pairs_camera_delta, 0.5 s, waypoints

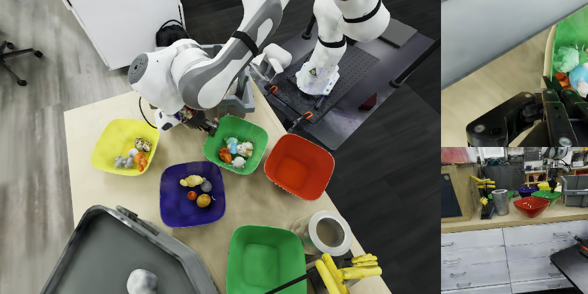R -31 -50 719, 41 33 85, 84 22 -49, 3. Camera 703, 0 -44 -90

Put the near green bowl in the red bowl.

position x=+26 y=-92 z=-169 rotation rx=+5.5 ry=-0.1 rz=+8.2 grip=-3
